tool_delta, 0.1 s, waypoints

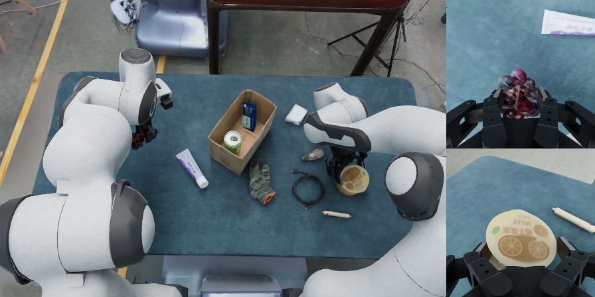R 448 1062 379, 39 68 -62, -86 2 -51, 85. L -239 950 480, -14 98 -13, 62 -2 -79, 43. Camera 1126, 1 91 41, 100 -2 0

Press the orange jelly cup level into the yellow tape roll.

R499510497497481499500 L536519448499515487460
